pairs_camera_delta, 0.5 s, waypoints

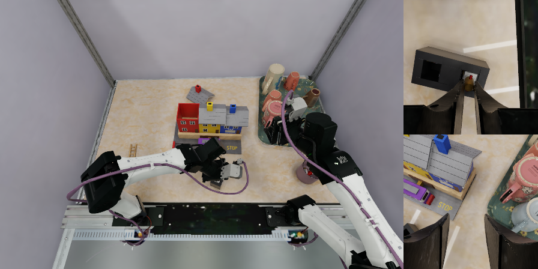R 249 -26 710, -35 -52 78, 93 -30 22, 43. L 66 178 810, 59 48 65, -15 86 -49, 12. Camera 863, -3 -50 -87

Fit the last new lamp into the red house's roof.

R: position x=-86 y=+15 z=-71 rotation rx=+28.0 ry=-26.8 rz=-12.1 grip=-1 | L: position x=-8 y=-53 z=-98 rotation rx=+2.3 ry=+6.7 rz=-5.8 grip=-12
